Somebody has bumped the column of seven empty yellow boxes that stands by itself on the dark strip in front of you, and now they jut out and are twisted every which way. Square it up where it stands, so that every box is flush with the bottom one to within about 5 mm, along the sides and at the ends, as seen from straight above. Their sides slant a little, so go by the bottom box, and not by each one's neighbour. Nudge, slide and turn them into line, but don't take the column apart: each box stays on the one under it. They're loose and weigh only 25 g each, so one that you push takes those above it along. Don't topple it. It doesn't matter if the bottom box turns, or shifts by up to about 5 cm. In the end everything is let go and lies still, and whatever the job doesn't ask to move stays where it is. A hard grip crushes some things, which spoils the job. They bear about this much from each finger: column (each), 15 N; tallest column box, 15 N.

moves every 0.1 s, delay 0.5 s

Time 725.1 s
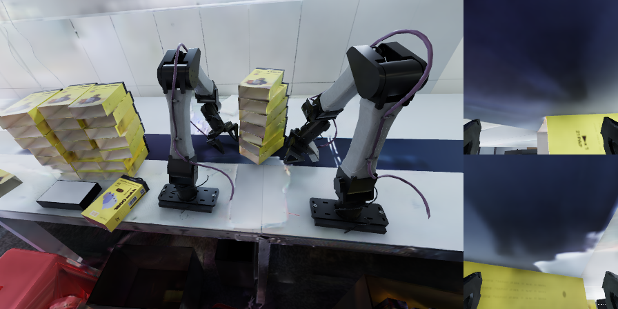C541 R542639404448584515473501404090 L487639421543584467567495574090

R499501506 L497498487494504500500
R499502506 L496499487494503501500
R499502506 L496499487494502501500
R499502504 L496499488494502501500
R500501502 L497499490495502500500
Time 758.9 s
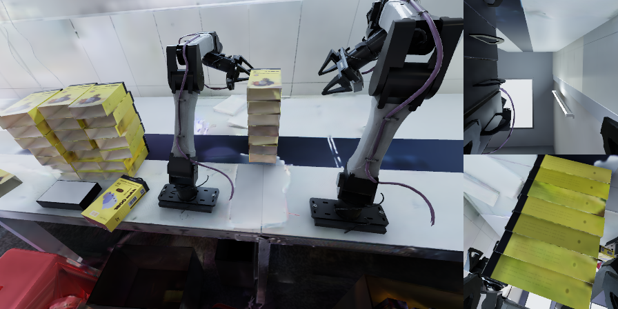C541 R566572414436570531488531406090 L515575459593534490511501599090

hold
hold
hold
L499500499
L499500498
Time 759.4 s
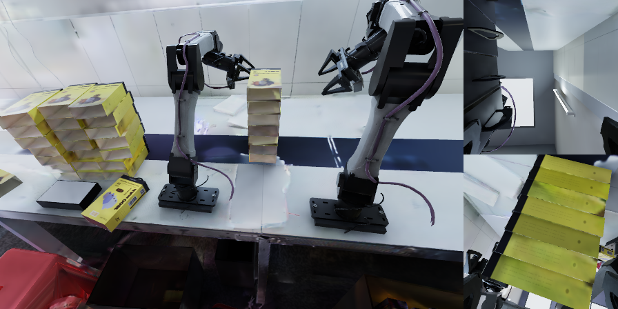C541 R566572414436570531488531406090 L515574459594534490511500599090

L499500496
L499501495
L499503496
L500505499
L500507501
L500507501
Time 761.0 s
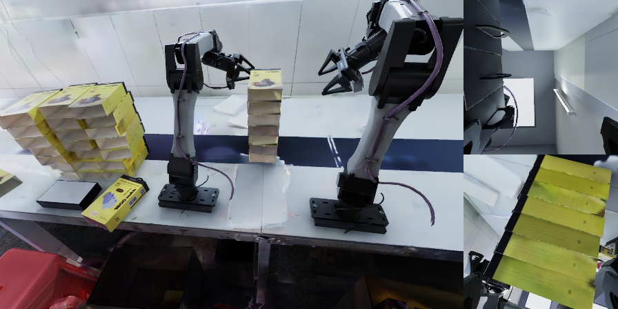C541 R566572414436570531488531406090 L515574458594534490511499599090

L470516499503496510500
L462515489505495512500
L461514481506495513500
L463501476511496512500
L465496473513497512500
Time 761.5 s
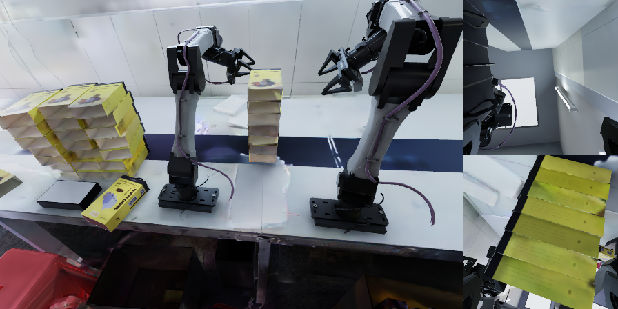C541 R566572414436570531488531406090 L516570461594534492511493599090

L464499472513497512500
L472504483509498511500
L472506483508498511500
L471508480507498512500
L466509471506497513500
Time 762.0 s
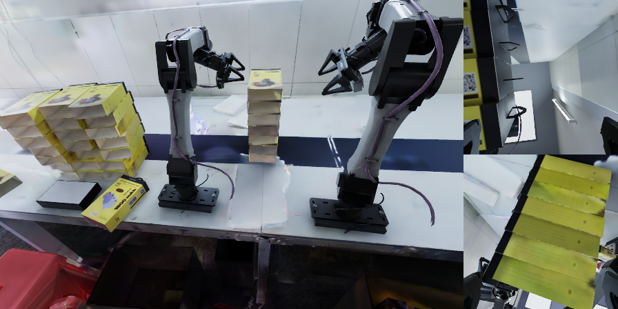C541 R566572414436570531488531406090 L503572452590544498507489599090

L472504478506497511500
L472503477505498511500
L472506477504498511500
L470509475502497512500
L472507476502497511500
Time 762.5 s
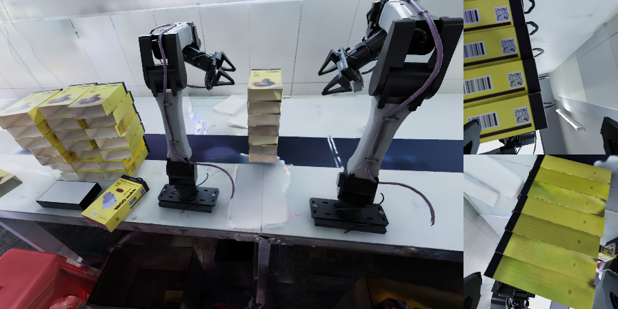C541 R566572414436570531488531406090 L493572442585552505506479598090

L480506483501499509500
L483508486501500510500
L484509488500501510500
L483509488500501510500
L484507489500500509500
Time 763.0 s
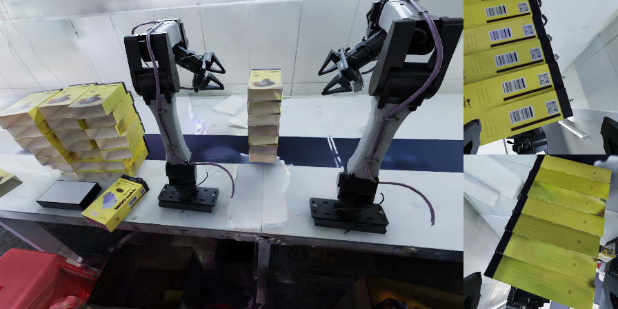C541 R566572414436570531488531406090 L484570433580559513505472596090

L485507490500500509500
L486507490500500509500
L486507490499500508500
L486507490499500508500
L488507493498500507500
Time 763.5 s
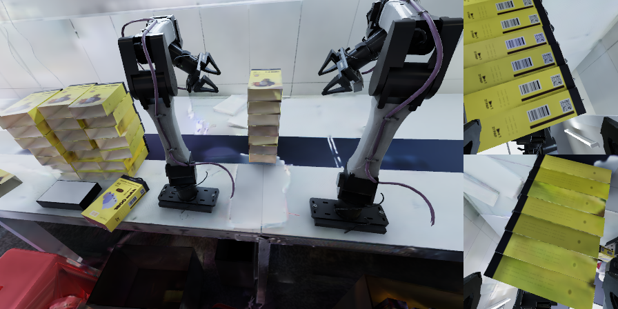C541 R566572414436570531488531406090 L481570429576563514509468594090

L490507495498500506500
L491507497498500505500
L492507498498499504500
L492506499498499504500
L492506499498499504500
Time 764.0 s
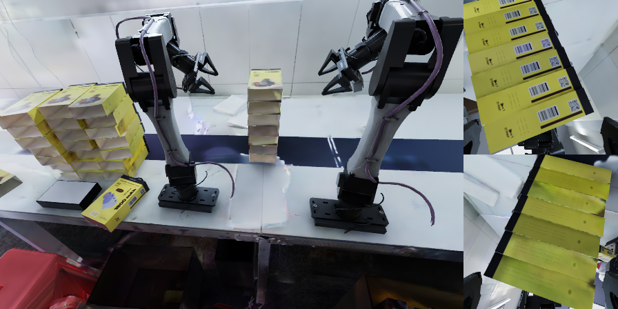C541 R566572414436570531488531406090 L478570426573567515511467594090

L493505499498499504500
L496504499
L498502500
hold
hold
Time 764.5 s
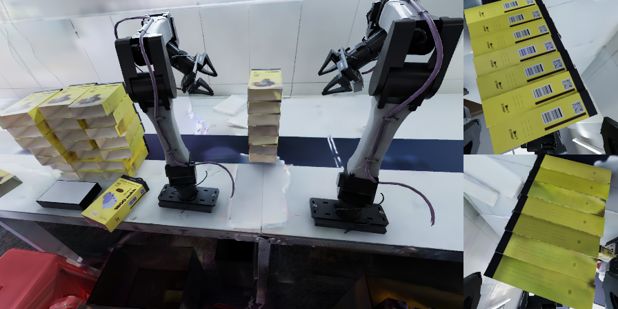C541 R566572414436570531488531406090 L477571425571569515512467594090

hold
hold
hold
hold
hold
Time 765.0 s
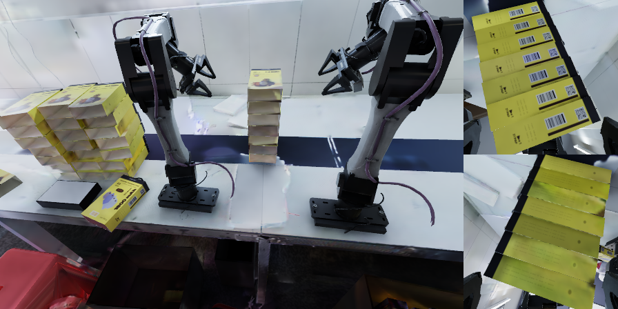C541 R566572414436570531488531406090 L476572424569571514513469594090

hold
hold
hold
hold
hold
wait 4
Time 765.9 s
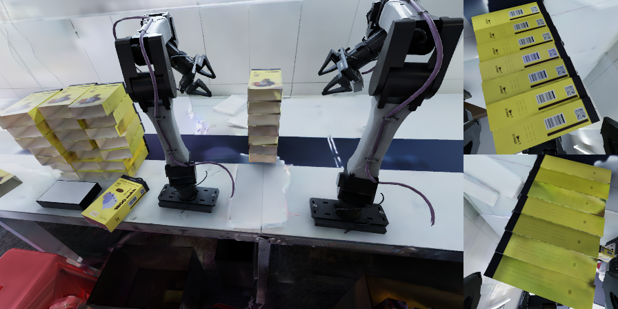C541 R566572414436570531488531406090 L476572425569571514513469594090

hold
hold
hold
hold
hold
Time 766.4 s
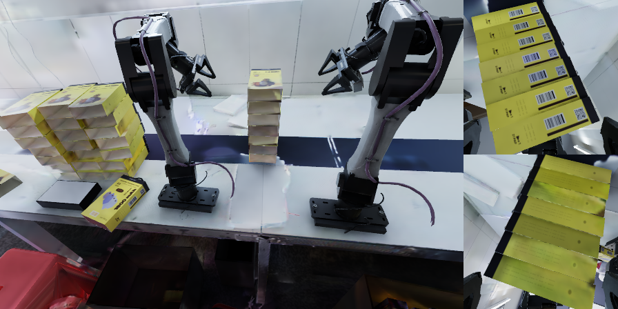C541 R566572414436570531488531406090 L476572425569571514513469594090

hold
hold
hold
hold
hold
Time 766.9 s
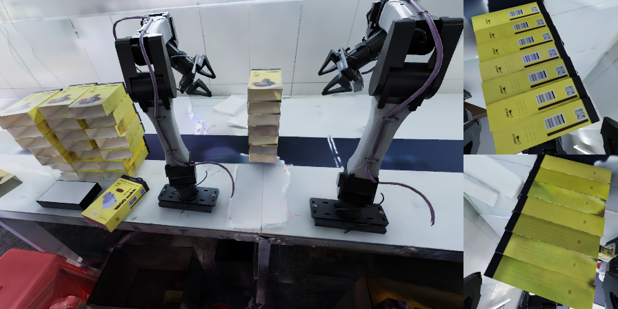C541 R566572414436570531488531406090 L476572425569571514513469594090

done
